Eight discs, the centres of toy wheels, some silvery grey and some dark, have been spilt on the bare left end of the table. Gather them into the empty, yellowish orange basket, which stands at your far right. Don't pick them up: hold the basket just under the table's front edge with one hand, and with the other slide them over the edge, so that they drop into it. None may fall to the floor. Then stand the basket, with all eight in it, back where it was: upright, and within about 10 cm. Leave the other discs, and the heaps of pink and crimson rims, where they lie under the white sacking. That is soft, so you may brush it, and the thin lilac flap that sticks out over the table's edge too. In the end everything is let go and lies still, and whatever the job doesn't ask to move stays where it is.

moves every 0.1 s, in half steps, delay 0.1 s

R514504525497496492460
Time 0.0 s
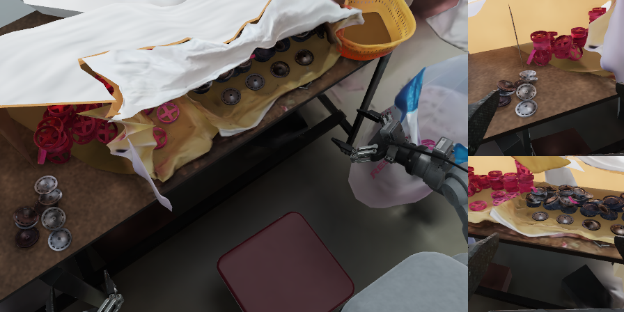C565 R562738380428528563565500576101e658746257 L421736294469527591595503531100e499748159

R530510553496492485460
R539508566497492483460e565440588
R539510564495492484475e566422587
R541516565495490479487
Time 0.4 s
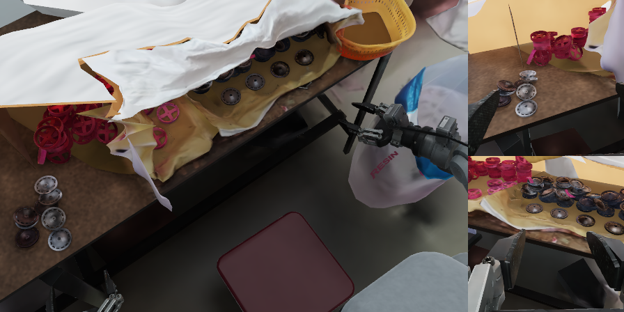C565 R566739389427537557560496580055e665739270 L421736294469527591595503531100e499748159

R542514563496492482495
R541512565496494482500
R542512568496492482500e533410577
R539510564496492482500e530404575
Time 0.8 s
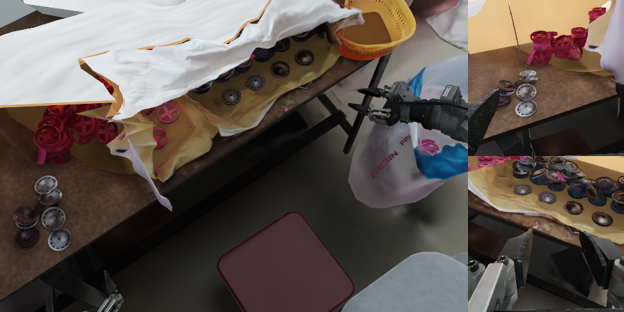C565 R573742401428548550553491584046e673726287 L421736294469527591595503531100e499748159

R544518564494492481500
R542514563494492481500
R543514566496494482500
R539514564495492484500
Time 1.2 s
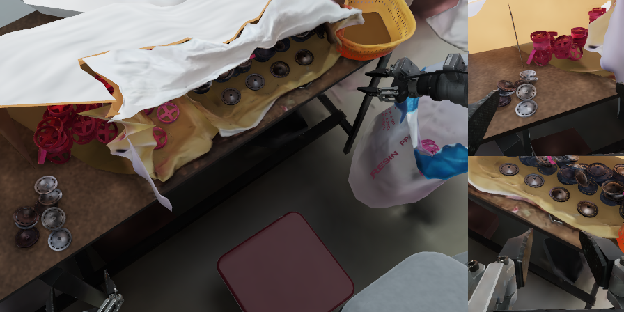C565 R580744414432559543545488588046e676709302 L421736294469527591595503531100e499748159

R543516566494492481500e487420572
R542512563496492482500
R543514562496492482500
R546518565494494481500
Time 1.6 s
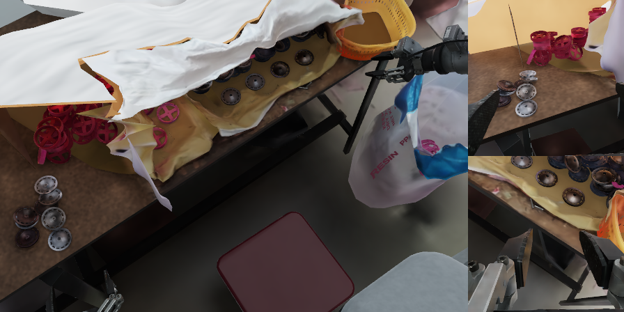C565 R586745426436568536536485592046e672693316 L421736294469527591595503531100e499748159

R544516564494494481500
R544518564496494482500
R543522566495494484500
R541522561495496484500
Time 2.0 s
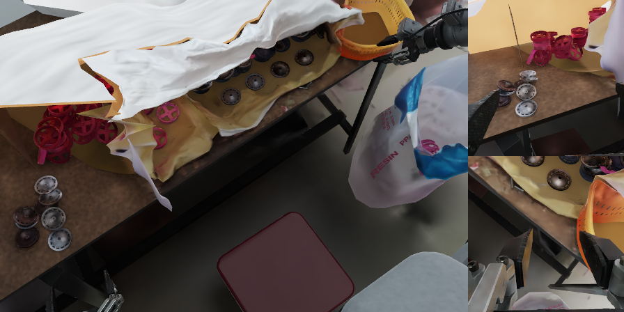C565 R592748438442576529528485595046e663679330 L421736294469527591595503531100e499748159

R532518538496500489500
R522518531
R514520530499500497500
R513518529
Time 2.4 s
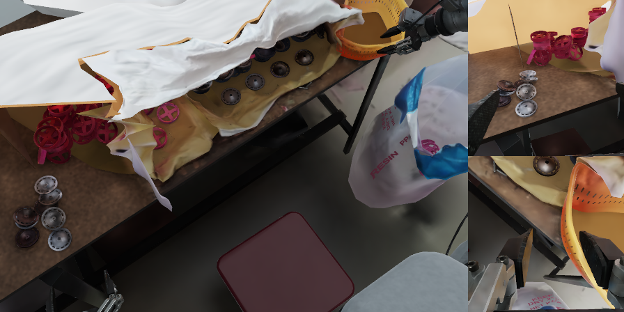C565 R597751446446580527525485596046e653674339 L421736294469527591595503531100e499748159

R510514525
R508510520
R505508516499500497500
R504506513
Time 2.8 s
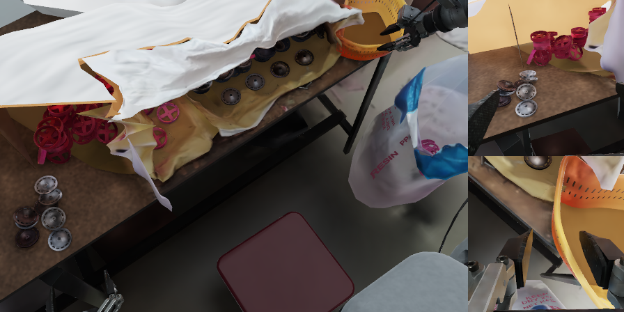C565 R598753451447580527525485596046e648674344 L421736294469527591595503531100e499748159

R504506515
R506508514
R504506513
R503502508
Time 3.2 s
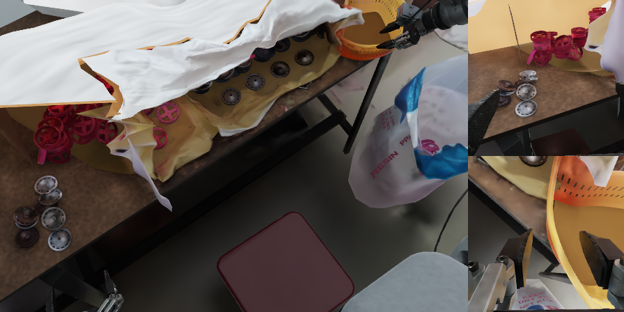C565 R599755453447581526525485596046e645674346 L421736294469527591595503531100e499748159

hold
hold
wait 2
R479520503
R462538505
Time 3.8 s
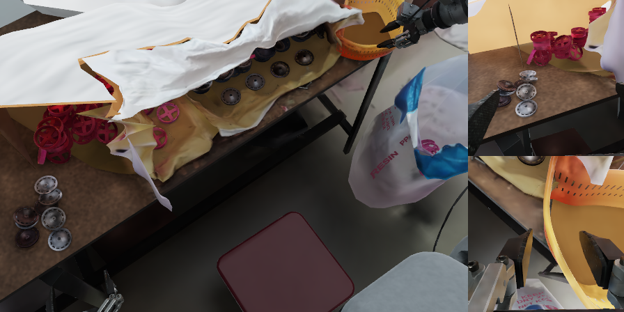C565 R599755454447581526525485596046e644675347 L421736294469527591595503531100e499748159

R469534500
R480530504
R484530510
R482532509
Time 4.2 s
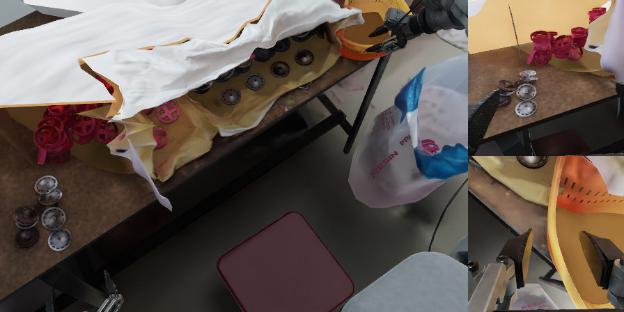C565 R593761455447581526525485596046e640676349 L421736294469527591595503531100e499748159

R487526509
R491520509
R494516508
R495514506
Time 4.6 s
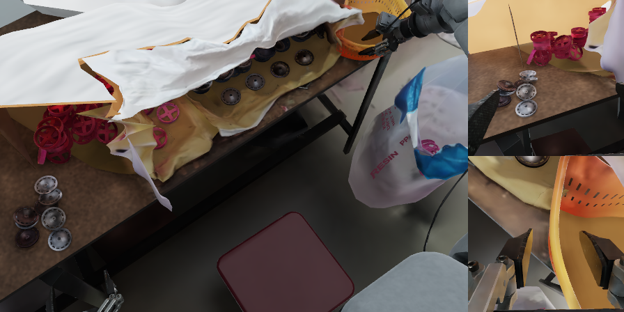C565 R589767457447581526525485596046e636679352 L421736294469527591595503531100e499748159

R496512504
R495512506
R493512505
R496508504
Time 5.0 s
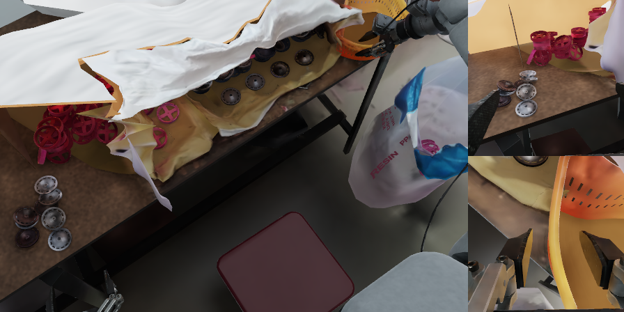C565 R588769458447581526525485596046e634681353 L421736294469527591595503531100e499748159

R499504502
hold
hold
hold
R502500501501502498460
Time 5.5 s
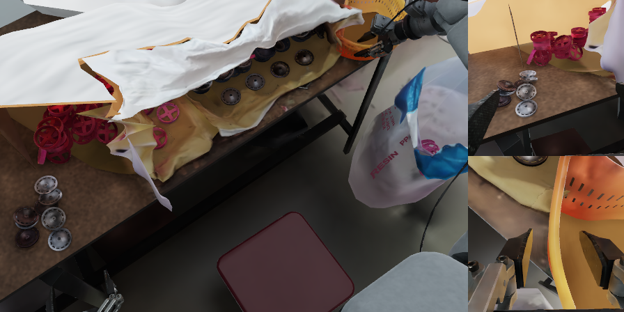C565 R587770458447581526525485596046e634681354 L421736294469527591595503531100e499748159

R502500501501502498460
R501500498500500500466
R504502500500500500486
R504502500
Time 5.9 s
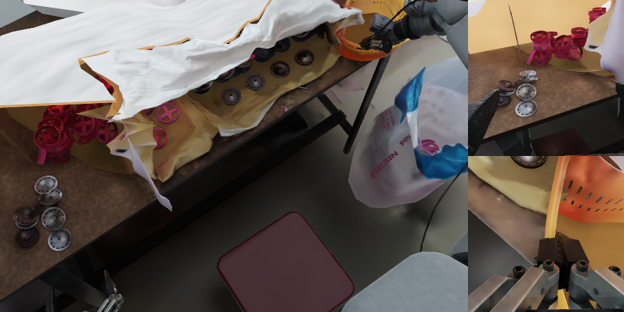C565 R587770458447581527525484596003e634681353 L421736294469527591595503531100e499748159

hold
hold
R507480490
R514458480
R505462489
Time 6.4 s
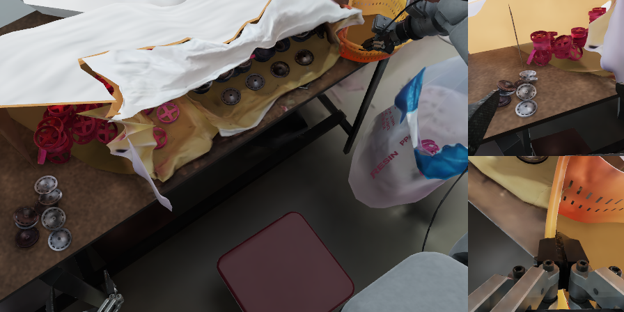C565 R589768456449582526525485596003e636680352 L421736294469527591595503531100e499748159

R492480498
R491494500
R496494503
R498494504
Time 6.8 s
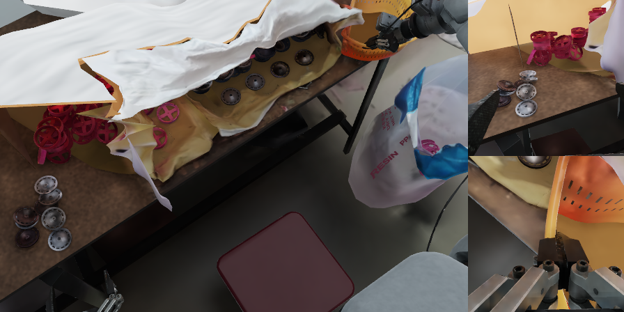C565 R589765455448581527525485596003e639677350 L421736294469527591595503531100e499748159

R498494504
R498496504
R496496503
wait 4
R513498473 L500500500500500500460
R529496447 L500500500500500500460
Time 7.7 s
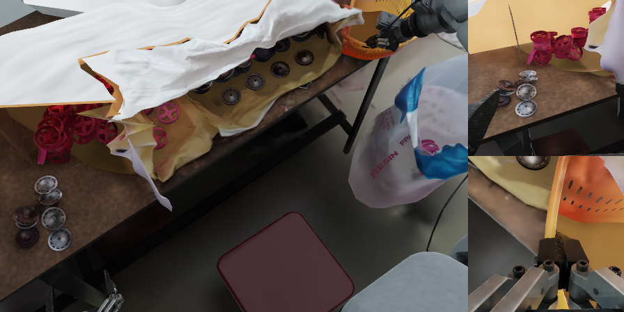C565 R589764455448581527525484596003e640677349 L421736294469527591595503531095e499748158

R534500436 L500500500500500500460e487476478
R514498431499496502498 L500500500500500500467e483468471
R499498426499494502498 L501506498497500501479
R498498428499494502498 L500500500500500500490
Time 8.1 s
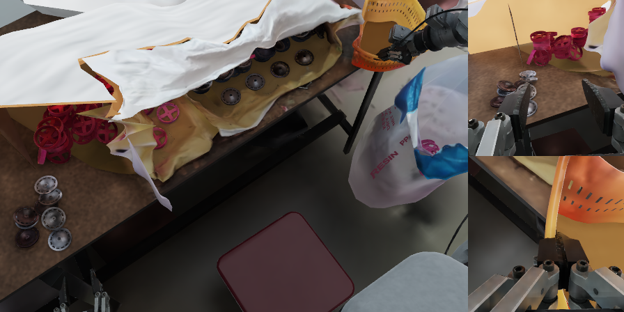C565 R596764443448581527524484596003e654677339 L421736294469527591595503531045e497745156

R494500428499492502498 Le483470476
R490498426499492502498 Le479462471
R490500426499494502498 L501506498
R489498428501494503498
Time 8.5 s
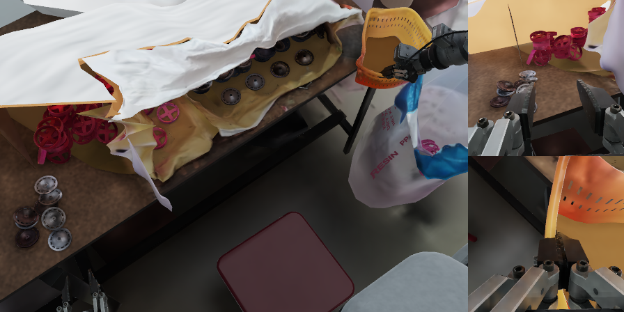C565 R597765428447582524520485597003e665682328 L422736294469527591595503531039e495742153

R487494427501492503498
R488494429501492503498 Le479464476
R489494432501494503498 Le477462475
R488496429501494503498 L501504498
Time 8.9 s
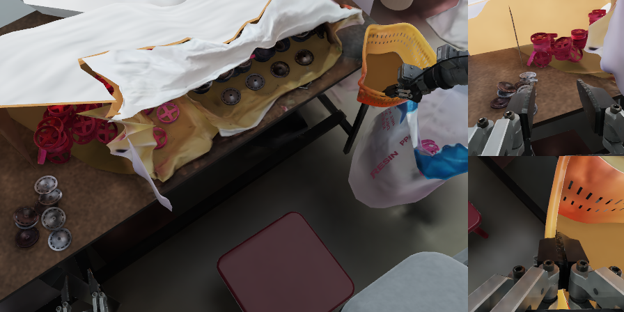C565 R597765414446582521516485598003e673694315 L422736294469526591595503531039e494739151

R487496431502492501498
R486500430502492501498
R484506429502492501498 Le483472485
R484510429499492502498 Le482468482
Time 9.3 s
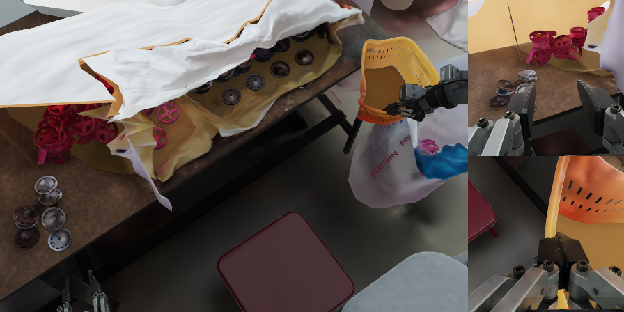C565 R595766400445581520512484598003e676703304 L422736294469527591595503531039e493737150

R478512431499492502498 L500504500
R475518434500490500498
R472520435500490500498
R467522441500490500498
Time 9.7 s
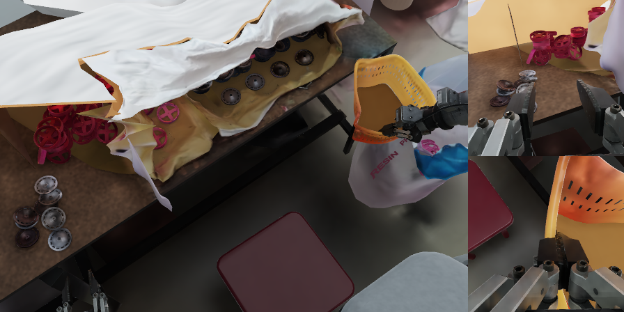C565 R591769386443581516506485599003e678708296 L422736294469527591595503531039e491734148

R464528442500490500498 Le488476487
R463530444501490498498 Le488476487
R461534445500490500498
R454534448500488500498
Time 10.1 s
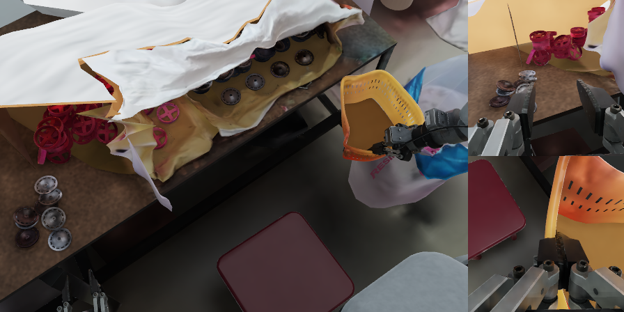C565 R585773377443581513500484599003e678709292 L422736294470527591595503531039e490732147

R458536450498490499498
R455536451498490499498 L490506511497494496500
R453538450498488499498 L480512521496488494500
R455536451498488499498 L486510529496488494500e449496513
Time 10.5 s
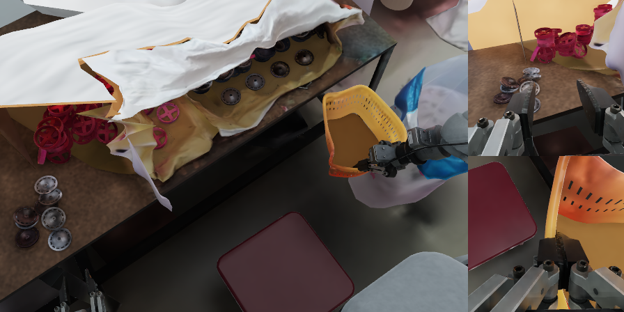C565 R575781366442581508493484598003e678708293 L419738295466529590594502535039e487732148

R454534453500488500498 L486512533496488491500e439490514
R453534452500488500498 L485518535494488490500
R453532450498488499498 L485516535496488491500
R451528451498488499498 L482516536496488491500e430490528
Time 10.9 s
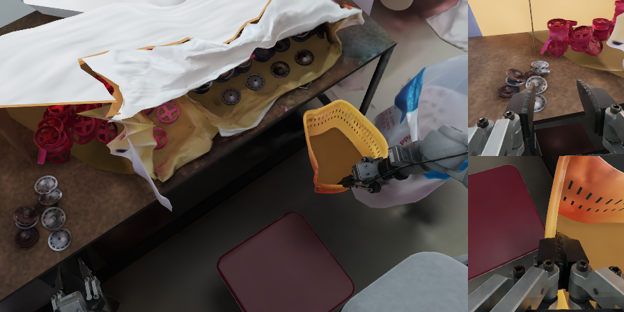C565 R566788358442581504485484598003e678705299 L414741301459534584589498545039e476732152

R449528450500486500498 L479516537496486491500e418476530
R452526449500486500498 L481518533492486494500
R452524449498486499498 L481518533493486492500
R452520454498486499498 L480516535496486491500e424476545
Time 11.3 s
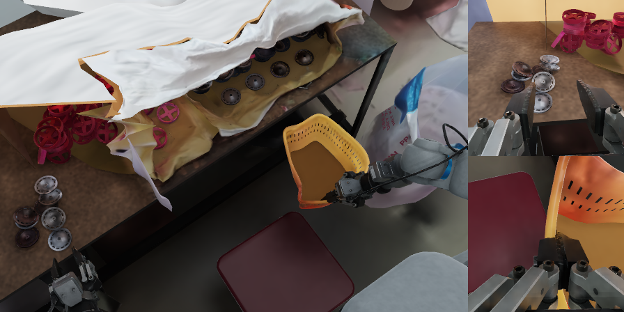C565 R555793349441581499477484596003e675700309 L409744307452541577583494555039e463731159

R474516467499490497498e484506528 L488508523498494495500e437454520
R477522466497490496498e504600470 L490512520495494497500
R445512463498490504498 L481520524493488492500
R437508460501486503498 L479518534494486490500e444492559
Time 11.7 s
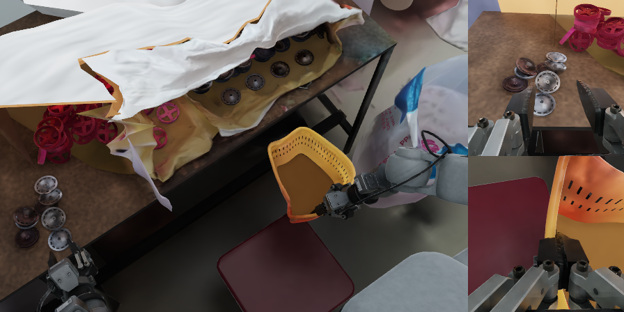C565 R549797341443582494469485594003e671703316 L406747312448545572578492562039e452728167

R438508458501486503498 L477514533495486493500e448492559
R439508456501484503498 L478516531494486495500
R438506454499484502498 L477518533496484491500
R439506456499484502498 L479516534496486491500e474520570
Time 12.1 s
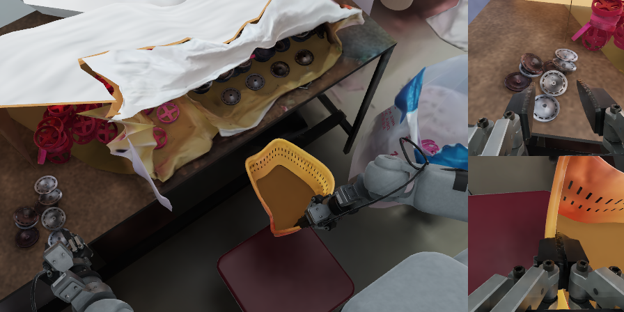C565 R537800333443582488459484590003e665721315 L400750317443552564570491571039e443730180

R438504458499484502498 L477516533494486490500e471506568
R438504458499484502498 L473516531493484492500
R440502459499484502498 L475516532496484491500
R442502460500484500498 L477518533496486491500e482506567
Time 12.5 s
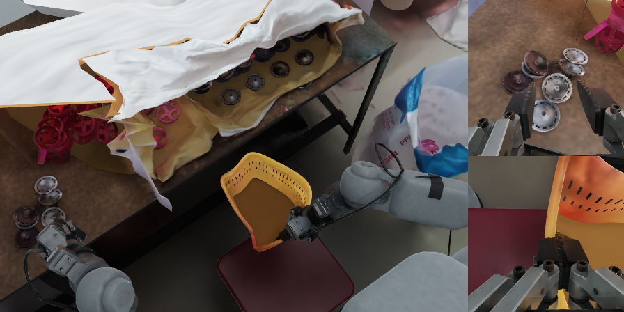C565 R525801324445581481449485584003e655734318 L395754324439558555561489579039e440736194

R440502459500484500498 L473518531494484490500e478494567
R440500459499484502498 L472518529493484492500
R439502461499484502498 L476518530494484490500
R438504462500486500498 L476522530494484490500e487492567
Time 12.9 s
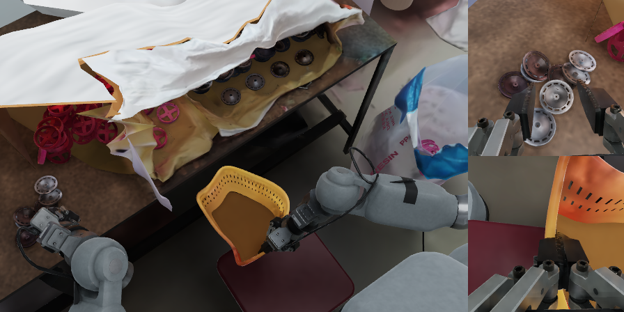C565 R514802316447581475439485578003e643743322 L390757330438564545551489585039e437737209

R438502462500486500498 L474518530495484493500e481482560
R438500462500484500498e427538508 L471518526493484492500
R436502466500486500498e423538506 L476520530494484490500
R436502466499488502498 L475520528494484490500
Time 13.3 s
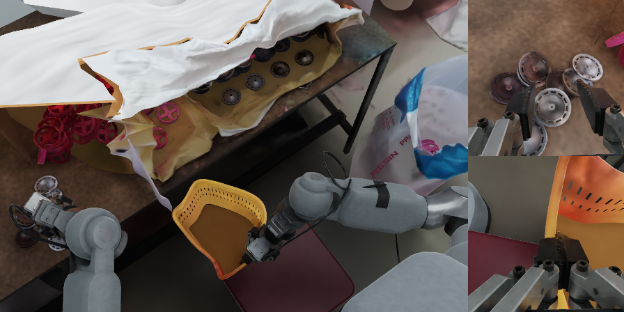C565 R501802309450581469431485571003e629750325 L385761336438570536540489591039e435736222

R437502469500488500498 L474520525494484490500e490474560
R436502468500486500498 L471520526493482492500e488466561
R436500471500488500498 L470516525492484494500
R436502475500490500498 L475522528491484491500
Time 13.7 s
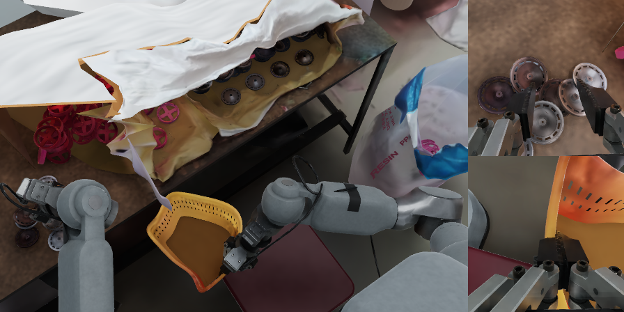C565 R488802302453581465425484565003e613755327 L380764342439575526529491595039e435733236

R433502478500490500498 L472522524492482489500
R435502479501490498498 L474520525494484490500e502466564
R433502482501490498498 L471520521493482492500e503460562
R430502483500492500498 L468518524493482492500
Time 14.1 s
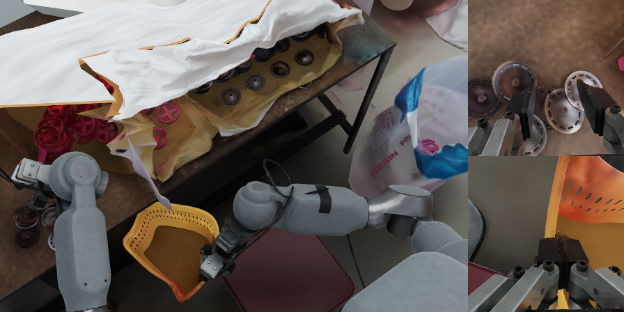C565 R475802298456581461421485559003e598756328 L375768348442580515517494598039e437728250

R434502485500492500498 L473520527494484490500
R434502489500494500498 L472524524496484491500
R431502495502496501498e428474515 L473526522495486493500
R436502497503496499498e433470518 L477526520495488493500
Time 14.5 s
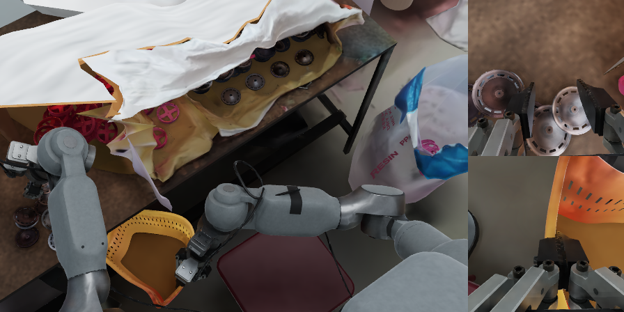C565 R461802295457580459418485555003e583755329 L371772354446584506506497600039e440722264

R462504501 L483516512496492496500
R467502499 L487514503
R467502499 L490518502
R467498499500498500498e467476513 L494520504
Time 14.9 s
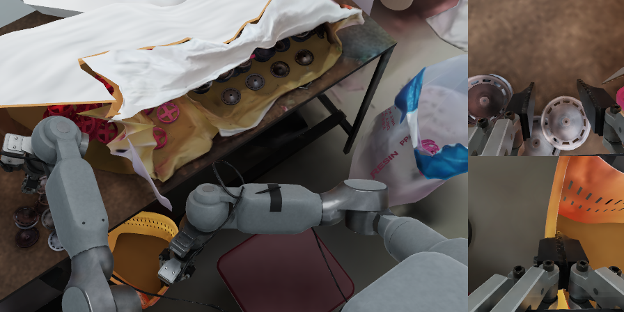C565 R452803295458581459417485554003e574751331 L368775357448585501501500600039e444716272

R472500502e473474518 L496514504e498484508
R479504505 L496510504500498500500e497484505
R482502500 L489506499
R484500496 L493508501
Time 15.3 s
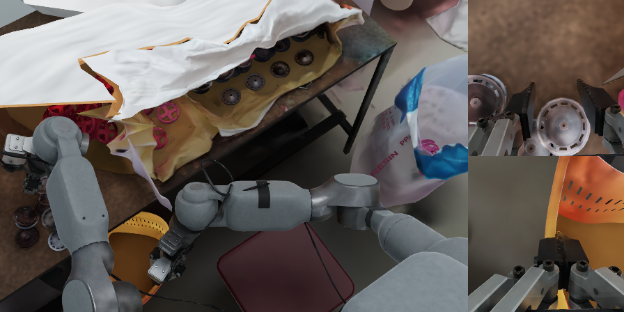C565 R447803296459581459417485553003e568747332 L367778358448585500501500600039e444714274

R483498498 L496510503
R483498498e483480512 L496508503
R486498497e486478515 L496508503
R493502501 L496504503
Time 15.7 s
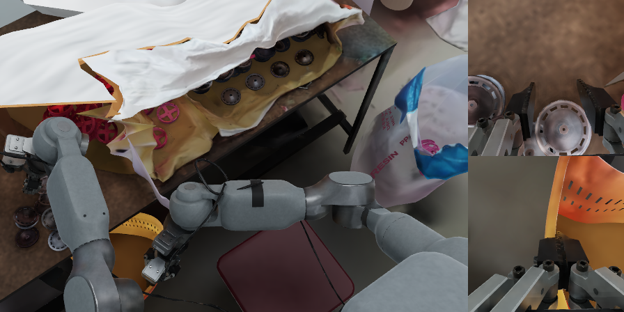C565 R444802295458581458417485554003e566745333 L367779358448585500501500600039e445714275

hold
R498500495
R498498495
R497498496
R497498496
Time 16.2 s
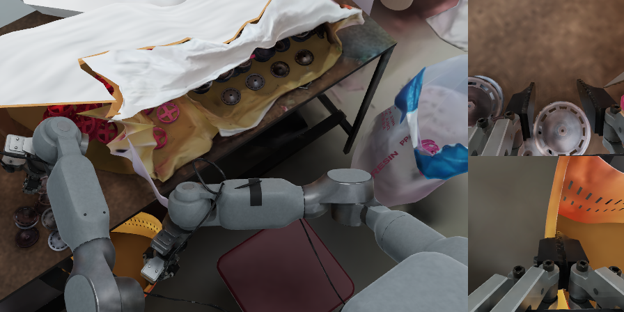C565 R444803296459581459417485553003e565744334 L366779358448585500501500600039e445713276

hold
hold
hold
L498506495
L496510491
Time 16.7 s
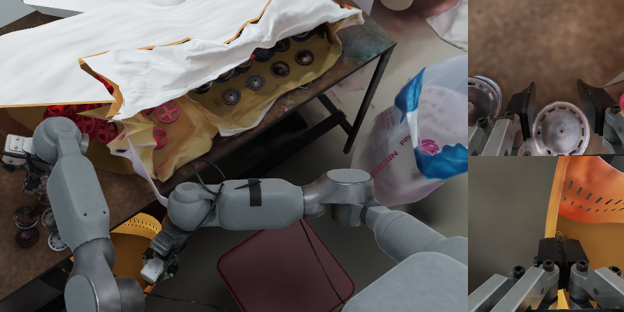C565 R443803296459581459417485553003e565744334 L366779358448585501501500600039e445713275

L494512490
L496510494
L499510497
L501514498
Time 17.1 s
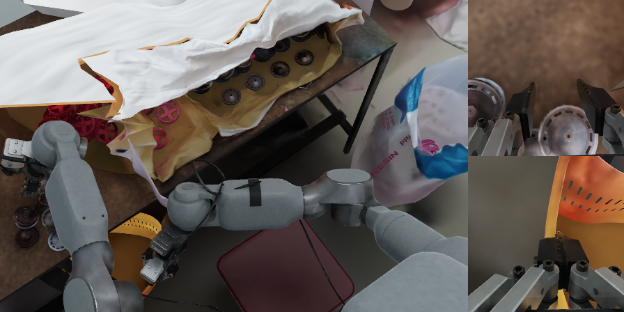C565 R443802296459581459417485553003e565744334 L365781357448585501501500600039e445714274

L501516498
L501516498
L501514498
L503516499
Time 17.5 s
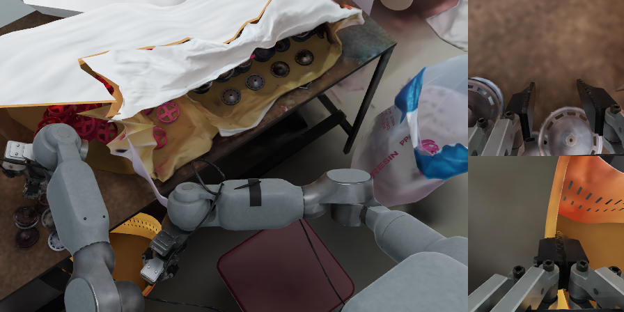C565 R443802296459581459417485553003e565744334 L365783357447585501501499600039e445715274

L500500500
L500500500500500500500
hold
hold
